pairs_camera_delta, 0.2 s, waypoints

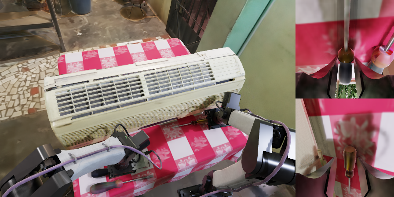R 288 103 878, 5 12 99, 18 98 -13, 38. L -146 291 712, -16 59 79, 24 80 -55, 29. Camera 777, 11 -57 -81

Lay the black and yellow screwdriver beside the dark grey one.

R: position x=-8 y=+11 z=+9 rotation rx=+0.3 ry=-0.4 rz=-0.7 grip=-1 | L: position x=+4 y=+0 z=-1 rotation rx=+0.1 ry=+0.0 rz=-0.3 grip=+12
